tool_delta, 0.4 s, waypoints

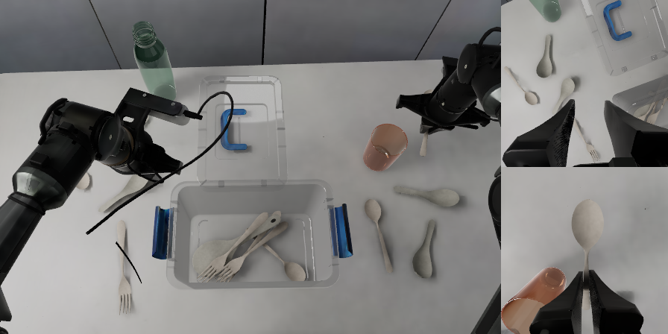R 355 745 416, 1 100 7, 97 1 -24, 7. L -181 654 298, 6 96 26, 96 1 -27, 36. Camera 834, 0 92 40, 100 0 0

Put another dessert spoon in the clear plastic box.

R464464434503508504493 L508433525504493479501
